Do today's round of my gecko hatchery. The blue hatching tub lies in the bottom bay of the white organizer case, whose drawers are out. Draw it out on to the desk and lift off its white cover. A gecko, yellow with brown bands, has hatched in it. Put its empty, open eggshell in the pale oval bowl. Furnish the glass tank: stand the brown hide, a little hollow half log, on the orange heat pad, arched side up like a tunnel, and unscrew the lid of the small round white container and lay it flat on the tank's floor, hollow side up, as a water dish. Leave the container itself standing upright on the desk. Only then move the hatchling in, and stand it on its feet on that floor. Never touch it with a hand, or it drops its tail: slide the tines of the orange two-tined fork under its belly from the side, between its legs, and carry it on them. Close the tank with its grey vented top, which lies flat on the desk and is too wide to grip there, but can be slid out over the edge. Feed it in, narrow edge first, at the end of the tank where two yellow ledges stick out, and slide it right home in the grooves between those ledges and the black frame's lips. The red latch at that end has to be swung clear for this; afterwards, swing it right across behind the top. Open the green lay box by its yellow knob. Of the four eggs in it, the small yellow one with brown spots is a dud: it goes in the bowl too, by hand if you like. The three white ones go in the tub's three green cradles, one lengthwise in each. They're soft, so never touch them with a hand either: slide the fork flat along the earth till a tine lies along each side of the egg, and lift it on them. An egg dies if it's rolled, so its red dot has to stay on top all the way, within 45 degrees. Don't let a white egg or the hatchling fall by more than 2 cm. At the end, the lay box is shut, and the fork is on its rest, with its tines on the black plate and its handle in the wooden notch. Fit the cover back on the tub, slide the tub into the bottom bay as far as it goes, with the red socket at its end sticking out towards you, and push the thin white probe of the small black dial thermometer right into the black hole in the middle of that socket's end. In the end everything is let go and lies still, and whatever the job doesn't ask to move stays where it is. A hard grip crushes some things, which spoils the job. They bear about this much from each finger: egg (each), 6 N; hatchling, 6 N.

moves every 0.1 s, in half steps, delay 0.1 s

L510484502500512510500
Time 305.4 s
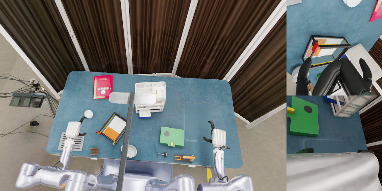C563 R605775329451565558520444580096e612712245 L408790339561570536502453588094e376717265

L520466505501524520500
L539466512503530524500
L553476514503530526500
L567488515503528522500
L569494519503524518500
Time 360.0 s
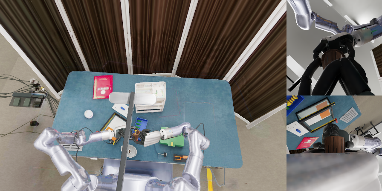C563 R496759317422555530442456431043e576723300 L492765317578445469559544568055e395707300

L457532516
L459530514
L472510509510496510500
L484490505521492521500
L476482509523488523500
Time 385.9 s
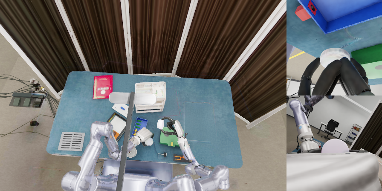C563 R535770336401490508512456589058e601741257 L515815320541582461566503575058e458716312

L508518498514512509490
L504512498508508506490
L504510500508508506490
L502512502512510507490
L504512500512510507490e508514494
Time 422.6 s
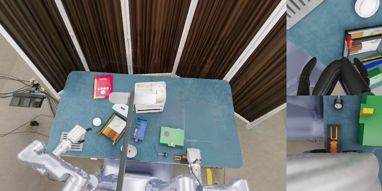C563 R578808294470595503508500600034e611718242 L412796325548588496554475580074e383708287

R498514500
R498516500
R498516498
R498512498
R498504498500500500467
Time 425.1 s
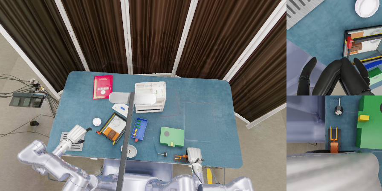C563 R575800296461592502503499600013e612709245 L412796325548588496554475580074e383708287

R458456544505472522490
R456462552505476520490
R456470552505478516490
R458472548505480514490
R458480550503486514490
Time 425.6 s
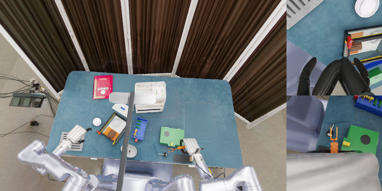C563 R564791307444582496484494599013e610696254 L412796325548588496554475580074e383708287

R459486556503488512490
R457486558503488512490
R470492535500492508490
R468500536
R458506548498500504490
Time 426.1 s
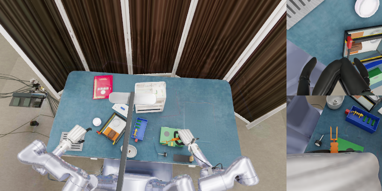C563 R556789319438578492478492597013e608696263 L412796325548588496554475580074e383708287

R447500559500500506490
R468502536
R461508526498504498490
R449518530498510494490
R430514537498514498490
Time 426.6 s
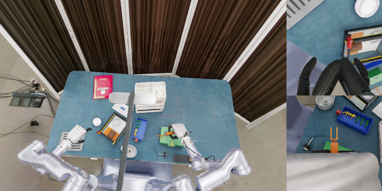C563 R545791329439579494481493598013e604702274 L412796325548588496554475580074e383708287

R457510522496510498490
R453510512496512496490
R443520515497518486490
R424522510496518490490
R430524505495520488490
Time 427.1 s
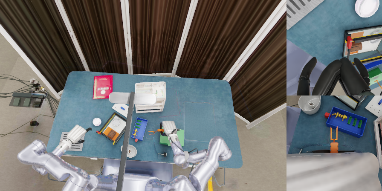C563 R532796334446584500494496600013e590717290 L412796325548588496554475580074e383708287

R432526503495522482490
R442520499495518486490
R452520494497516488490
R460522494497516486490
R457520490495514488490
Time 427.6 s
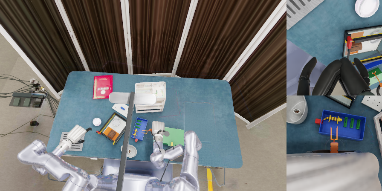C563 R519802335459591506511499599013e566733300 L412796325548588496554475580074e383708287

R470512493498510492490
R476512493498508492490
R480512493498508492490
R480510491498508494490
R484510493498506494490
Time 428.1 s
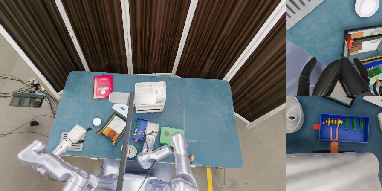C563 R513805334466594508521499598013e551738300 L412796325548588496554475580074e383708287

R484510495498506494490
R486510495498506494490e456492504
R486508493498506494490e454486506
R490504494500502494490
R492502494
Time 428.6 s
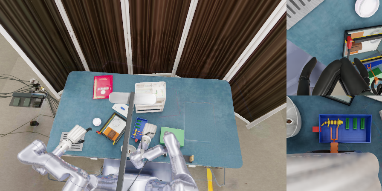C563 R510807333471595509526499597013e543738300 L412796325548588496554475580074e383708287

R498502496
hold
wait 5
R500516498
R500532498498502500490
R500528498
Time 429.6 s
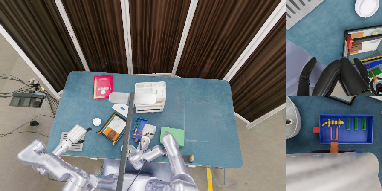C563 R510810333472595509526499596013e541739300 L412796325548588496554475580074e383708287

R500518500e492490504
R492508502e482480509
R486500505
R482498507
R482500505
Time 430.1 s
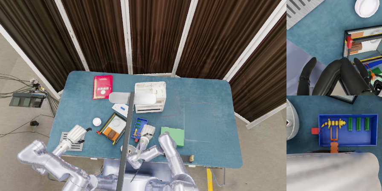C563 R508812333471595509527499596013e537738300 L412796325548588496554475580074e383708287

R482500503e480482505
R484500503e478476507
R484498507
R484498509
R490494504
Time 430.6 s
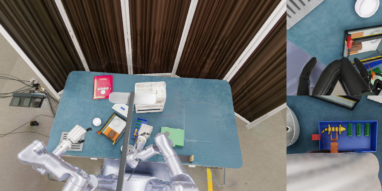C563 R504812335471595509527499596013e533735300 L412796325548588496554475580074e383708287

R496490500
R500480500e493468512
R502474502e491460514
R502466504
R500460504
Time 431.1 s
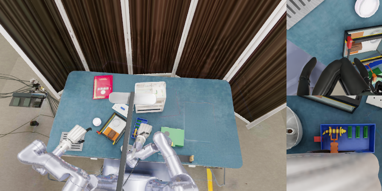C563 R504807334471595508527500596013e531730302 L412796325548588496554475580074e383708287

R500472504
R500490502
hold
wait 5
R494480504500484500490
R488462507500468500490
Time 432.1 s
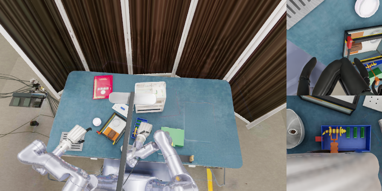C563 R503802334471595506522500598013e533725304 L412796325548588496554475580074e383708287

R479460519500464502490
R467468522500462502490
R453474526500462502490
R445480527500462500490
R439482531500462502490
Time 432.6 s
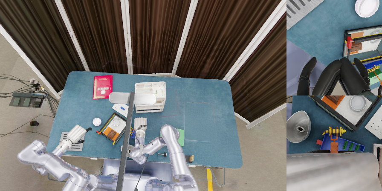C563 R493794340471596496487500599013e540714307 L412796325548588496554475580075e383708287

R437482533500464502490
R465490522502480502490
R463492518500478502490
R447494524498468500490
R441490533500464502490
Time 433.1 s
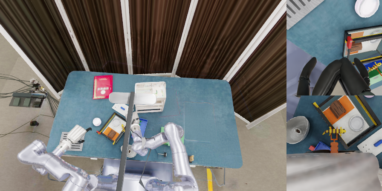C563 R480791346472595488460500592013e543708308 L412796325548588496554475580075e383708287

R451496526500466502490
R471500515500478500490
R477506513500480500490
R475510513500476500490
R479510513500478500490
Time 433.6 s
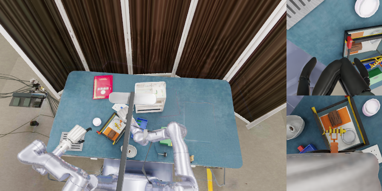C563 R470790351475595482439499579013e546706308 L412796325548588496554475580075e383708287

R488508507498486500490
R494512502498488500490
R498516502500488500490
R500518502500488500490
R496520498498488500490
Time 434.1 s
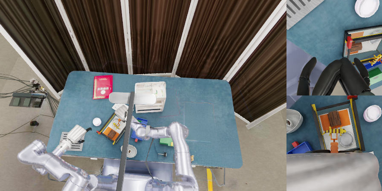C563 R467793353477595479429499571013e548708308 L412796325548588496554475580075e383708287

R496518500498488498490
R496518498498488498490
R498514498500494500490
R500510498
R500504498
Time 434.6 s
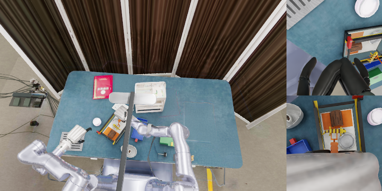C563 R467796353480595478425499566013e550711308 L412796325548588496554475580075e383708287

hold
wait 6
R500518500
R498538498
R498546496
R496544496
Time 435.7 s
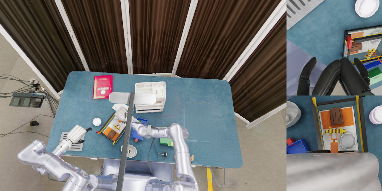C563 R467802353480595478425499566013e549717308 L412796325548588496554475580075e383708287

R498542500
R500542498
R500528498
R500518498
R504506508
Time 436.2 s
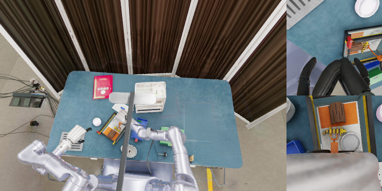C563 R466810353480595478425499566013e549725306 L412796325548588496554475580075e383708287

R513502513
R515500517
R517498519
R515498519
R515498519
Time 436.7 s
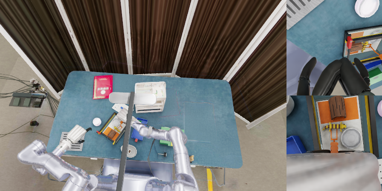C563 R469811356480595477425499566013e551725306 L412796325548588496554475580075e383708287

R511482512
R504466504
R500450502
R500442502
R502438506e492428510
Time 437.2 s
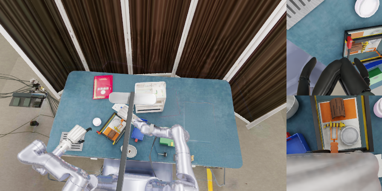C563 R470802357479595477425499566013e552718307 L412796325548588496554475580075e383708287

R502438506e492428506
R502462506
R500486504
hold
hold
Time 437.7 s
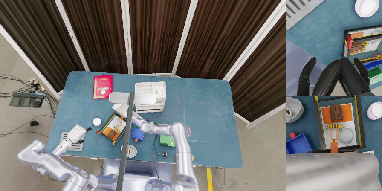C563 R471794358479595477425499566013e553709308 L412796325548588496554475580075e383708287

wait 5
R524486489506504506490 L516508503
R547472478513510513490 L530518509
R542480492508510510490 L526514505
R544488490506510508490 L526522503
R553488474506510510490 L532534507
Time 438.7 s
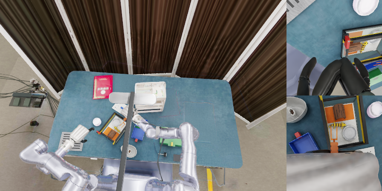C563 R478790353472595485428490569014e564711306 L416799326547588496554475580075e385711288

R567492469506512510490 L542540506
R542494490504508506490 L526524503
R541498486502506504490 L518520501
R553498472504508506490 L514524503
R567502467504510506490 L520530501
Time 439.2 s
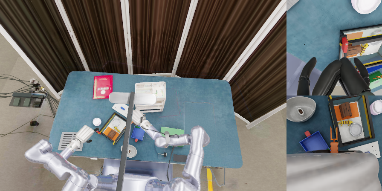C563 R491789346466593490434483573014e577715301 L422806327548588496554474580075e386717289

R543500482502506504490e533504480 L512520499
R543500482502508502490e531502481 L506508498
R553498472502508504490
R564504465500510506490
R541502482502506502490
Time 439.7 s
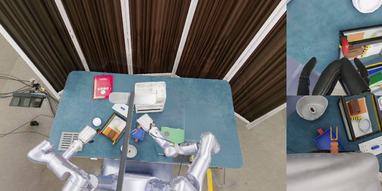C563 R505789338461592494440480577014e589718293 L424808327548588496554475580075e387719289

R539502478502506502490
R553500470502508504490
R566506463500512504490
R539502480500506502490
R537502478500506502490
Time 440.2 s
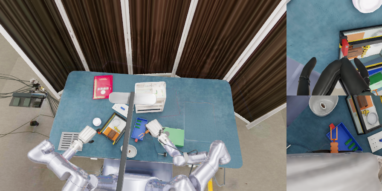C563 R516790331459591497444478580014e599720282 L424808327548588496554475580075e387719289

R551500470500508502490
R564506463498512502490
R539502480500508502490
R539502476500506502490
R553502468500508502490
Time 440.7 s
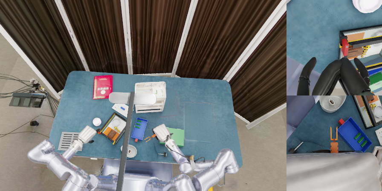C563 R527790324457590499450477583014e605718271 L424808327548588496554475580075e387719289

R564508461498512500490
R537502478500508500490
R537502478500506500490
R551504468498510502490
R566510461496512498490
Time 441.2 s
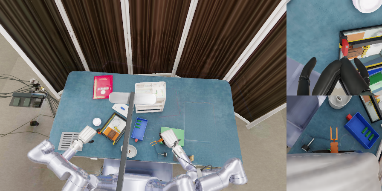C563 R539792316456590501457478588014e610715260 L424808327548588496554475580075e387719289

R541504476498508498490
R539504478500508498490
R551506468498512500490
R564510461496514498490
R539504478498508498490
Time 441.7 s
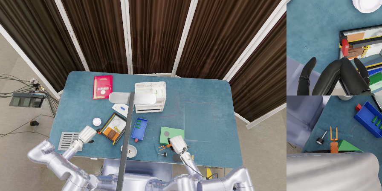C563 R552793307456590502466481592014e612710251 L424808327548588496554475580075e387719289

R539506478498510498490
R551508468496514500490
R564514459494518496490
R537506478498510496490
R537510478496512498490
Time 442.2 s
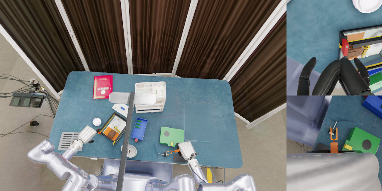C563 R563796300459591504475485596014e612707244 L424808327548588496554475580075e387719289

R549514472494518496490
R555518467492522494490
R533510480496514496490
R525512487494514496490
R526518489494518494490
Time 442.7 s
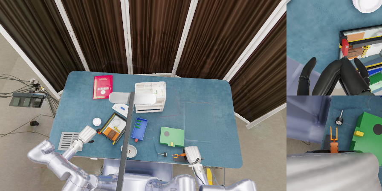C563 R573799295463593504488491599014e612707240 L424808327548588496554475580075e387719289

R522518489494518496490
R516512491494514498490
R510512496496514496490
R504514500496514496490
R500514500496512498490
